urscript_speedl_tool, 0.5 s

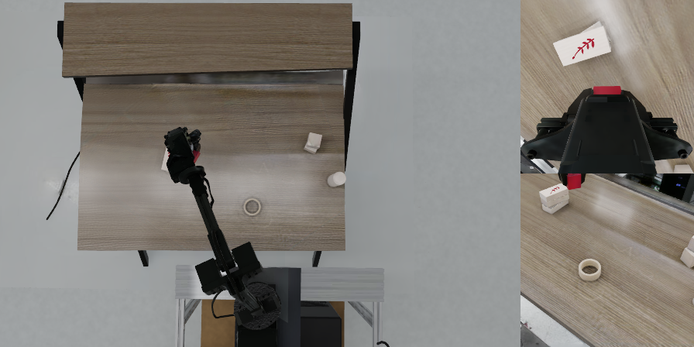R -157 1054 122, -1 100 -2, 49 2 87, 28. Camera 1150, 0 100 7, 100 0 0

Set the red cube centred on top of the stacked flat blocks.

speedl(in_tool([0.067, -0.047, 0.028, -0.01, -0.01, 0.24]), a=5)
rq_move(255)
